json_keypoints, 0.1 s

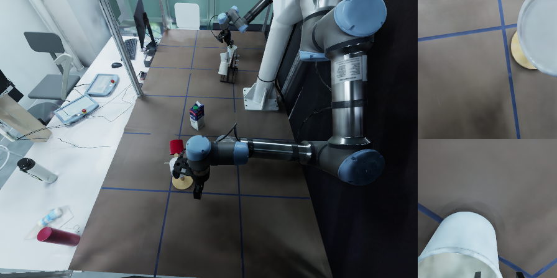R 231 -683 83, -32 -26 -91, 63 -78 0, 41. L 418 848 249, 0 4 -100, -13 -99 -4, 88. Camera 377 1132 1020, 2 -57 -82, -100 -4 1
{"right": {"points": [269.1, -652.0, 192.7, 211.8, -659.6, 83.3, 249.9, -706.6, 83.3]}, "left": {"points": [417.6, 843.9, 368.8, 410.6, 795.0, 246.9, 425.0, 901.5, 250.9]}}

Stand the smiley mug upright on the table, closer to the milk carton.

{"right": {"points": [273.1, -648.0, 180.4, 228.5, -671.0, 70.9, 241.4, -686.9, 70.9]}}
